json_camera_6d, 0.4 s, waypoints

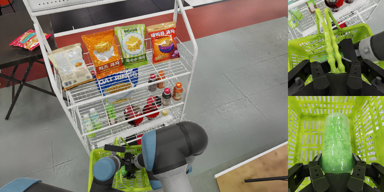R -112 440 1157, -56 52 64, -9 -81 58, 58. L -124 323 978, 7 21 97, 99 11 -10, 0. Camera 1656, -1 -64 -77
{"right": {"position": [-0.112, 0.440, 1.157], "rotation": [-0.824, -0.263, -0.502, -0.094, -0.810, 0.579], "gripper": 0.058}, "left": {"position": [-0.124, 0.323, 0.978], "rotation": [0.128, -0.971, 0.200, 0.989, 0.110, -0.099], "gripper": 0.000}}

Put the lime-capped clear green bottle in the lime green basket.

{"right": {"position": [-0.116, 0.442, 1.159], "rotation": [-0.842, -0.242, -0.483, -0.097, -0.811, 0.576], "gripper": 0.018}, "left": {"position": [-0.124, 0.323, 0.978], "rotation": [0.129, -0.971, 0.200, 0.989, 0.111, -0.099], "gripper": 0.000}}
